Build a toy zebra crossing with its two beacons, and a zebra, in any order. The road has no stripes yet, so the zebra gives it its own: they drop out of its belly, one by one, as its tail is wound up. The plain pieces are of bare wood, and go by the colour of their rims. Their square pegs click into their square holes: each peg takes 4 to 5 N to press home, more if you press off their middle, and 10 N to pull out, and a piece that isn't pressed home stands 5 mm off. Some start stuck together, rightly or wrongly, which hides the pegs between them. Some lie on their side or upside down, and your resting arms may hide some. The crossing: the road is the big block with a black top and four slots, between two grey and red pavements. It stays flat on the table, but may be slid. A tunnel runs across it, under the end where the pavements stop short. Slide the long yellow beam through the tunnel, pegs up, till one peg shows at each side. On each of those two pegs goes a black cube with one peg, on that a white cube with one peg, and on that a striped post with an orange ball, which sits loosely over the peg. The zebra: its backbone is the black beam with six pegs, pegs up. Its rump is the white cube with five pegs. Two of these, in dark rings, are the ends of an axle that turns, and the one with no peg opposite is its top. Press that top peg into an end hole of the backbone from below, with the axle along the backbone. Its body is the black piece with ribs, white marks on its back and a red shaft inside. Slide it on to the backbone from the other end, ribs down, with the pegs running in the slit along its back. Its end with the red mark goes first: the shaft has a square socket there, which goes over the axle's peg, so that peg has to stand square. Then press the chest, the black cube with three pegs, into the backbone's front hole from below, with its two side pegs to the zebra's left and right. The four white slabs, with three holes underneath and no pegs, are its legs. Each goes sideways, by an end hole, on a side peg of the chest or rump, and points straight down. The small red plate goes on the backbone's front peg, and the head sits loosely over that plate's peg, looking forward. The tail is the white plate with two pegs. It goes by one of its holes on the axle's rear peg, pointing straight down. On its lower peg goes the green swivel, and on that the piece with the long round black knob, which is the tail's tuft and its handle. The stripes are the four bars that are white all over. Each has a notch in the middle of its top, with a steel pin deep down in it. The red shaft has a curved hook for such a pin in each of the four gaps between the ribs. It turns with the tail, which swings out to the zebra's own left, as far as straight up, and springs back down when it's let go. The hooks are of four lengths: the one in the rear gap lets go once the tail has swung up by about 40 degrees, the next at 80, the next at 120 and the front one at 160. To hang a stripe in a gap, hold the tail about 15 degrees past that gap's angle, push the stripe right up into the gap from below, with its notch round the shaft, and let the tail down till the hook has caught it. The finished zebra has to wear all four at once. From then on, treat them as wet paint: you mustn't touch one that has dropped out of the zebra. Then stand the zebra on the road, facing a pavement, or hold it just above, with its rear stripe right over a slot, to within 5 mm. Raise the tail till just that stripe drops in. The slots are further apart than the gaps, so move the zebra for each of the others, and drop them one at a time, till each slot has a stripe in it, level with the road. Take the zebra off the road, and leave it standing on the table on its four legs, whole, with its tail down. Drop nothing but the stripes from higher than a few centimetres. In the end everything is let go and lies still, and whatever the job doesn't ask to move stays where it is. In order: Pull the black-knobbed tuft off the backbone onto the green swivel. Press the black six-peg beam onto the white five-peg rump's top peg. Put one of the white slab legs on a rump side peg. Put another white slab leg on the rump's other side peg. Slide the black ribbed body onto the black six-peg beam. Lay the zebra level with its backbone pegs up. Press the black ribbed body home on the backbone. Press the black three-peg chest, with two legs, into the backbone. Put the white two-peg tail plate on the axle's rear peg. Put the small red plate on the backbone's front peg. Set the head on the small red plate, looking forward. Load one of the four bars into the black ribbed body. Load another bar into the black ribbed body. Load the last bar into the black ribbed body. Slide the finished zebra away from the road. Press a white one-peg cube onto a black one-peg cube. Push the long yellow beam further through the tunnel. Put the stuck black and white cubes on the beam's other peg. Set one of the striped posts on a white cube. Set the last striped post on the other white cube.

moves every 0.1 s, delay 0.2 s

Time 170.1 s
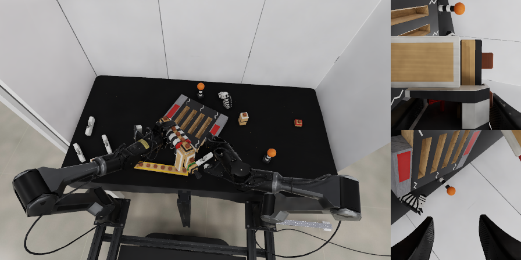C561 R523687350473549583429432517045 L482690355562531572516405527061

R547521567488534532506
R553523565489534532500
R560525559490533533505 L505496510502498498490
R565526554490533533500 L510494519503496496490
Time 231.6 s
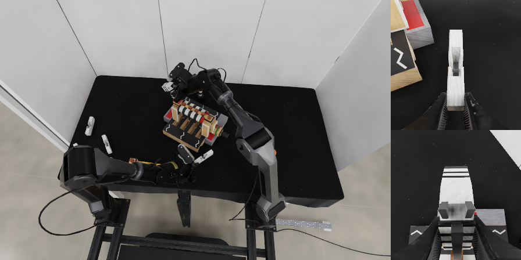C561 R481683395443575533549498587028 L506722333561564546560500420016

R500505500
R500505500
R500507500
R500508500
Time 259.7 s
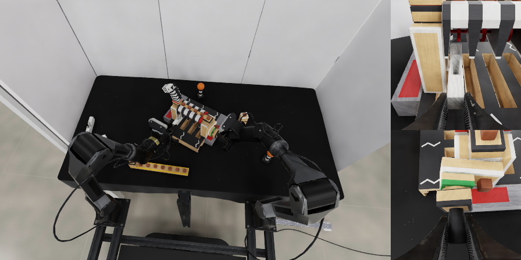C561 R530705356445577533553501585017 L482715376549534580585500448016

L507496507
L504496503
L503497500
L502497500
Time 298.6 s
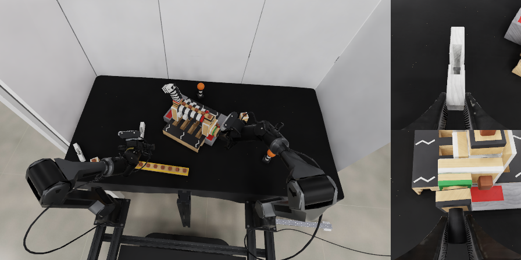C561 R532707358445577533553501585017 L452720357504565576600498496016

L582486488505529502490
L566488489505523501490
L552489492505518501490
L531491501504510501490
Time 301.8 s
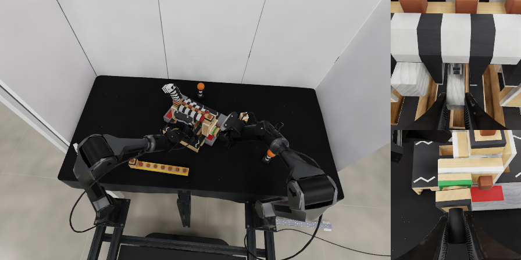C561 R532707358445577533553501585017 L499715374535563570589501455016

hold
L500500500
L500499500
L500499500499501500490
L500498500
L501496499
L502494498
L502493498
L502490498
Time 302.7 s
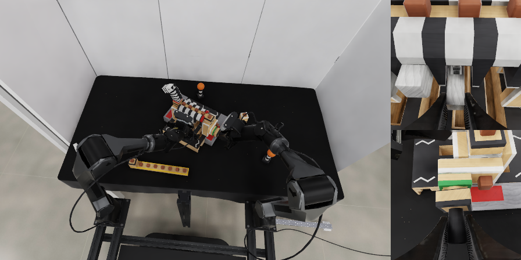C561 R532707358445577533553501585017 L498714374534563570589502455016

L503486499
L503483499
R500499500 L504480500
R501498500 L504480500501502498490
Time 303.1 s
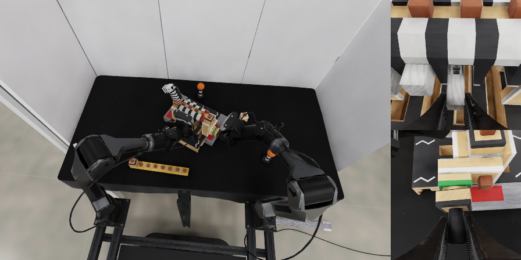C561 R532707358445577533552501585017 L498713374533565568589502455016

R501497501 L505479501502502498490
R501497501 L506478502502502498490
R501497500 L506479502504502496490
R502498499 L506480501504502497490
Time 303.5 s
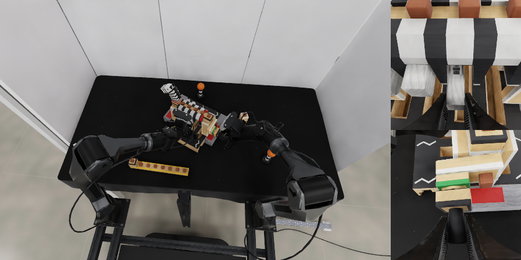C561 R531706358445577533552501585017 L497712373533566568589502455016

R501499499 L506482501503502497490
L506483501503502497490
L507484501503502497490
L507484501503502497490
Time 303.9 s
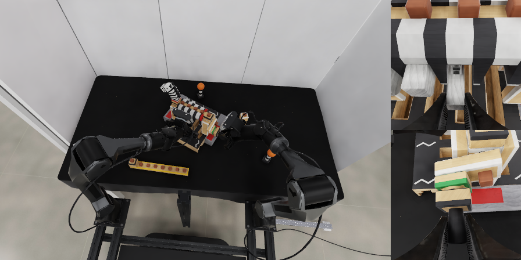C561 R531706358445577533552501585017 L497711373533565568589502455016

L506486501503502498490
L505490501502502498490
L504495500
L503497500
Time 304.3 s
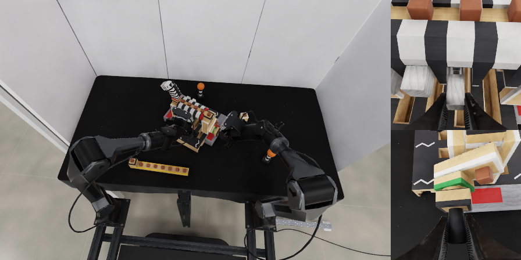C561 R531705358445577533553502585017 L498708374534563570589501455016

L499504499
L499506500
L499506500
L498506500
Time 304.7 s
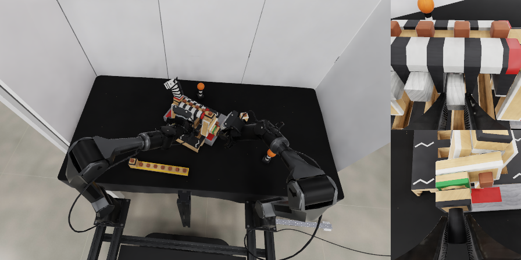C561 R532705358445577533553501585017 L499705374536561570589500454016

L499505500
L499505499
L499505499
L499504500
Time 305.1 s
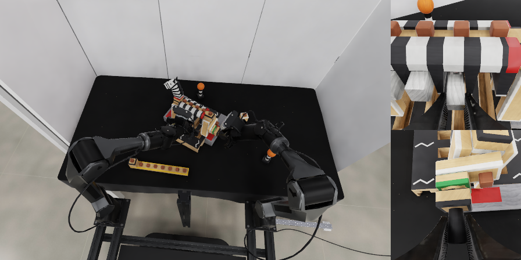C561 R532705358445577533553501585017 L499705374536561570589501454016

L499504499
L499504499
R501500500 L499502499497500502490
R501500500 L499503500499500501490
L499503500
L499502500
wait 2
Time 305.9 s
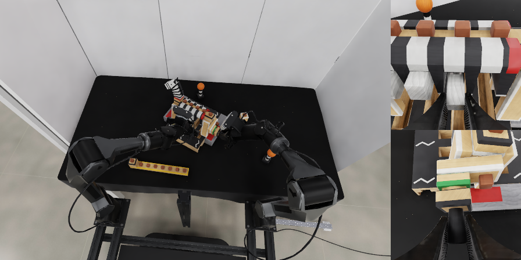C561 R532706358445577533553501585017 L499706374537561570588501453016

hold
hold
L500497500498499500490
L500494499501499499490
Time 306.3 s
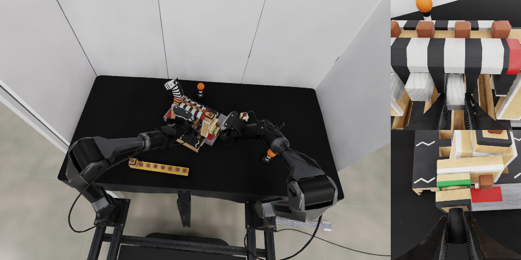C561 R532706358445577532552501585017 L499706374537561570588501453016

L500494499
L499495500
L500495500
L500495500
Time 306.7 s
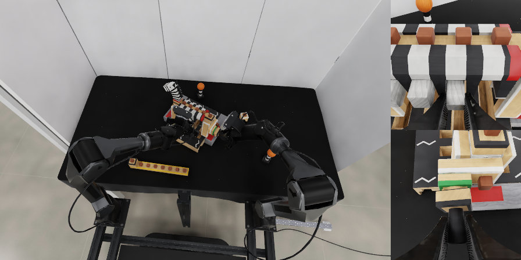C561 R532706358445577532552502585017 L499706374537561570588501453016

L500495500
L500495500
L500495500
L500496500
L500497500
L500497500
L500498500
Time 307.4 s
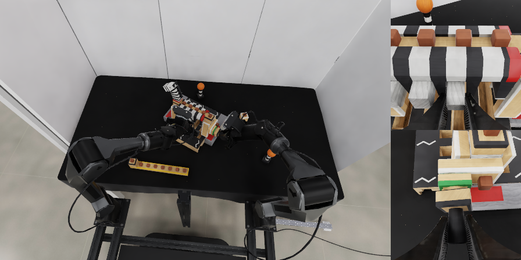C561 R532706358445577532552502585017 L499706374536561570588501453016

L500498500
hold
hold
hold
hold
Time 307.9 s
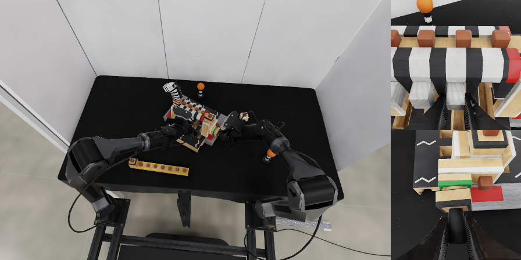C561 R532706358445577532552502585017 L499705374536561570588501453016

hold
hold
hold
hold
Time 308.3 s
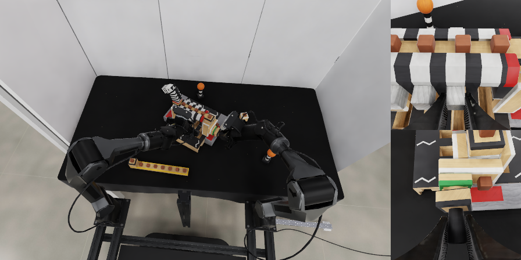C561 R532706358445577532552502585017 L499705374536561570588501453016

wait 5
R500504501
R500508500
R501512501
R501516502
R502518504
R504518505
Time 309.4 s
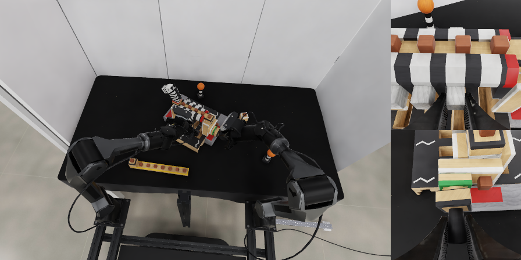C561 R532707358445576533552500586017 L499705374536561571589501454016

R504513504
R503509502
R502506501
R502505500
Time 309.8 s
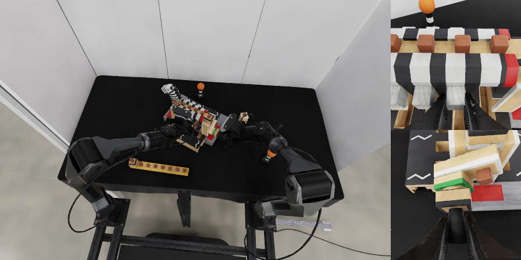C561 R532711359445576533551500586017 L499705374536561571589501454016

R502505500
R502504500
R502504500
R501503500
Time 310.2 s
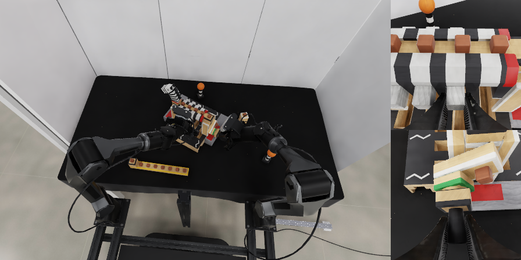C561 R532711360445576533552500586017 L499705374536561571589501454016

R501502499
hold
hold
hold
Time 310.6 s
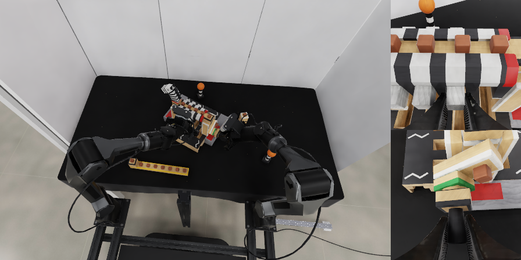C561 R532712360445577533552501585017 L499705374536561571589501454016

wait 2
L500500500500500500514
L500500500500500500509
L500499500500500500507
L500502500
L498504496
L496504493
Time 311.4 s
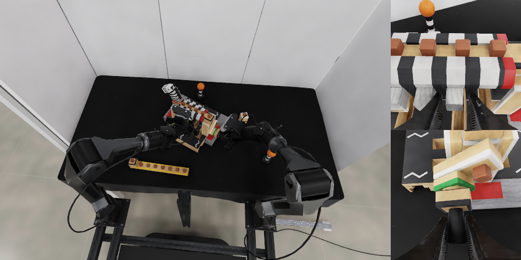C561 R533712360445577533552501585017 L499704374537560571589500454025

L493504487
L490505482
L490505482
L491505486
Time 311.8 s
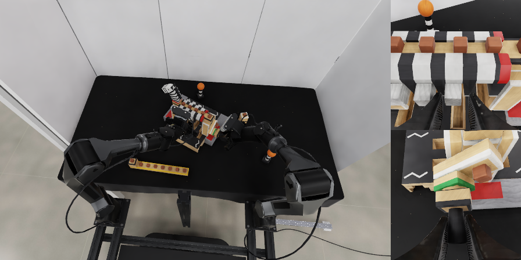C561 R533712360445577533552501585017 L498703371538560571588500453025

L493505492
L495505496
L496505498
L496505498
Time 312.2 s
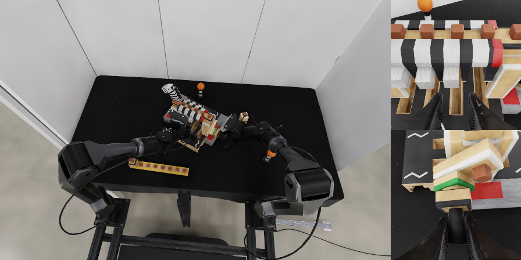C561 R533712360445577533552501585017 L497703368538560571588500453025

L496505498
L496505498
L497504498
L498503499
hold
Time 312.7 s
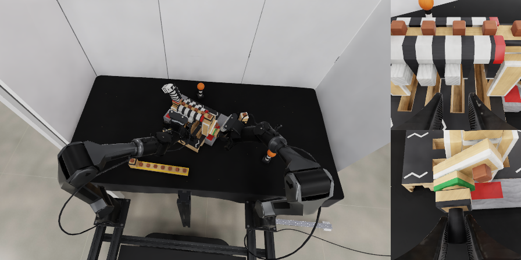C561 R533712360445577533553501585017 L496704367537560571588501453025

hold
hold
hold
L494492502502500498500
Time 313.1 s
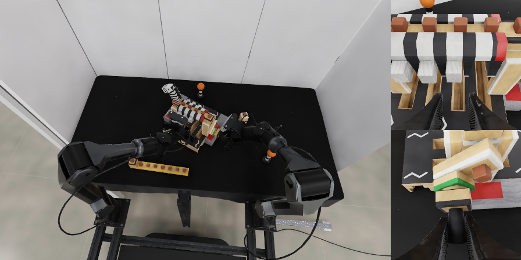C561 R533712360445577533553501585017 L496704367537561570588500453025

L488483504504500496500
L471469501508502493500
L458458497511505491500
L451464486510508492500
L451473478508509495500
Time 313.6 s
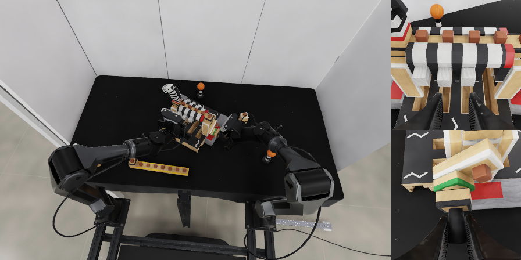C561 R533712360445577533553501585017 L487696368540552575588499453025

L437495464503508500500
L423510455499505503500
L420525457494497505500
L424534463490491506500
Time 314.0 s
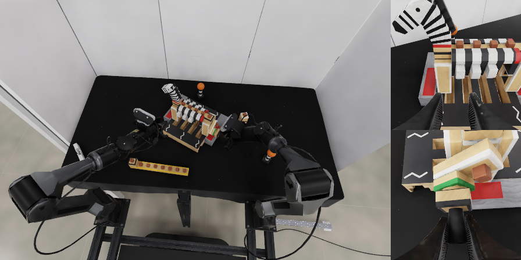C561 R533712360445577533553501585017 L465689359547545576586498448025

L425541472485481506500
L424542477484474505500
L423540478484468502500
L422538478484464501500
